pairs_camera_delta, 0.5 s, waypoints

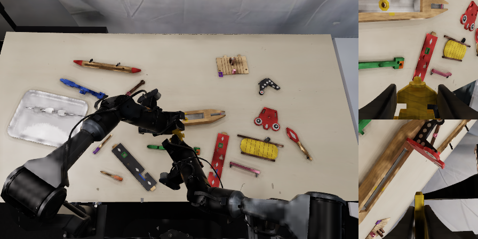R -8 64 791, -30 -57 76, -62 -49 -61, 8. L -12 27 805, 62 25 75, 78 -29 -55, 38. Camera 933, 2 -34 -94

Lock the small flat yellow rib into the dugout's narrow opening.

R: position x=+1 y=+0 z=+0 grip=-8 | L: grip=+13
